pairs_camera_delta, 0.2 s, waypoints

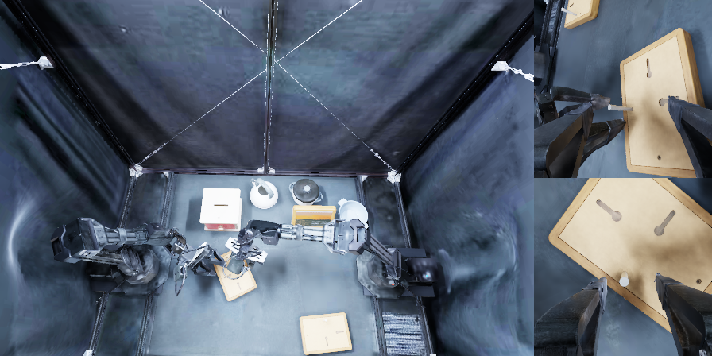R -93 331 1145, -21 74 64, -91 -39 15, 40. L -177 332 1096, 77 60 23, -61 58 55, 64. Camera 1235, 2 -45 -89

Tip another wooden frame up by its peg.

R: position x=+2 y=+7 z=+10 rotation rx=+0.0 ry=+0.6 rz=-0.6 grip=+1 | L: position x=+0 y=+0 z=+0 rotation rx=+0.0 ry=+0.0 rz=+0.0 grip=+1
